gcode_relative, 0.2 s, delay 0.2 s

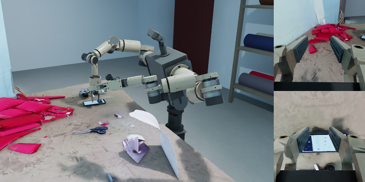R 552 -247 53, 1 -8 -100, 100 -1 1, 41. L 664 359 362, 69 -67 -28, -72 -67 -18, 46. Base. Head -8 58. Camera 880 1622 808, -31 -89 -34, -94 33 0

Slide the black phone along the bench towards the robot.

T1 G91 G1 X12.7 Y-3.6 Z-0.8 A1.3 B-1.9 C-9.0 S40.1
T2 G91 G1 X0.0 Y0.0 Z0.0 A0.0 B0.0 C0.0 S45.1
